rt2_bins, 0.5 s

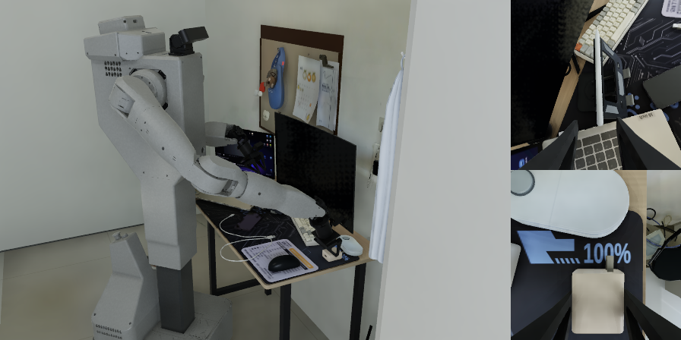R 700 -10 33, 29 29 -91, 71 -71 0, 50. L 285 361 181, 68 -18 -71, -42 -89 -18, 40. Camera 968 -1589 936, -32 88 -34, 94 34 0

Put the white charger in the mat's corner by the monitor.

0 128 128 128 127 127 126 40 128 128 128 128 128 128 142
